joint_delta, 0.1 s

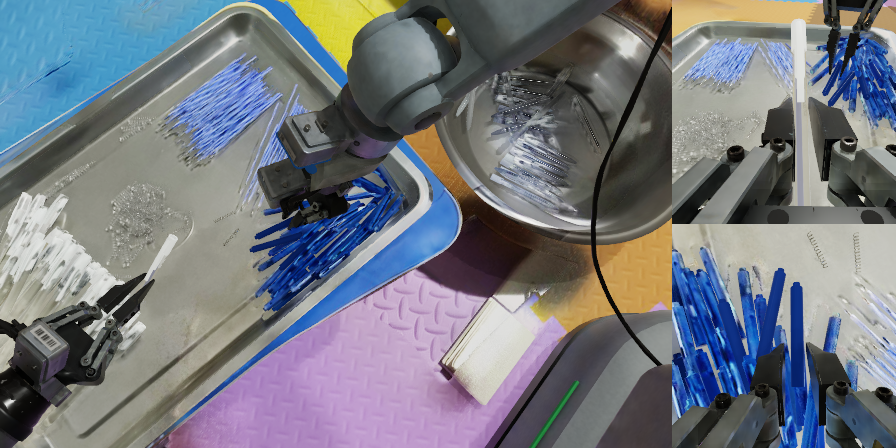R joints 41 62 -100 98 96 -28 -3, 484 15 28, 18 41 -89, 92 -40 0, 15. L joints 5 -44 38 -46 -57 -17 87, 549 187 102, 0 -96 -28, -100 0 0, 11. Camera 324 125 734, 15 -20 -97, -78 -63 1

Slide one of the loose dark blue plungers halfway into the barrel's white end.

R497501497494494505498485 L483505541500473490493489
